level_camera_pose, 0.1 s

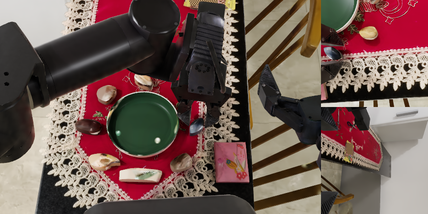R 214 676 478, -15 25 96, 99 2 15, 103. L 63 855 467, 0 100 0, 99 0 -16, 29. Camera 879, -1 87 50, 100 1 0
R554669370485525596599502515103 L516714367500600500599500484029

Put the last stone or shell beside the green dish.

L516711367500600500599500484030
